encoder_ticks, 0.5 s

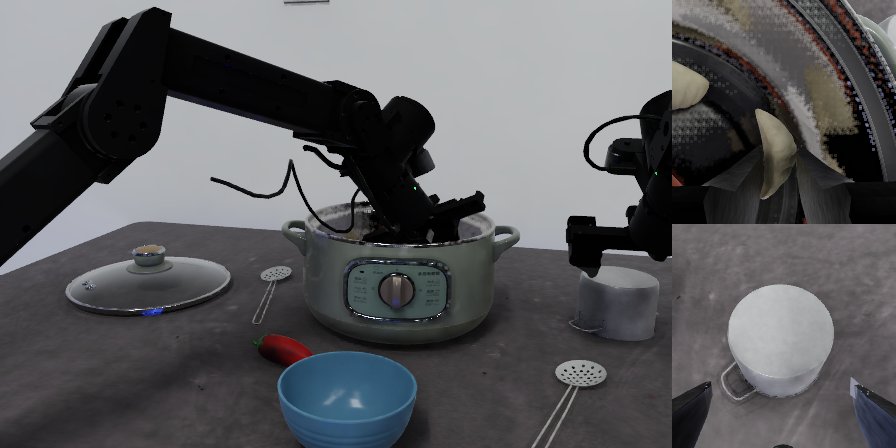R joints 4 105 70 -9 0 0, 498 -275 91, 69 4 -72, 6 -100 0, 90. L joints -32 141 128 -37 12 -23, 509 -69 77, 37 -53 -77, -31 -85 43, 20. Camera -201 -127 306, 93 27 -24, 28 -96 0
2092,3241,2849,1947,2049,2046,90,1687,3648,3505,1630,2182,1784,20

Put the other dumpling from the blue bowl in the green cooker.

2092,3241,2849,1947,2049,2046,91,1686,3646,3499,1633,2182,1783,32
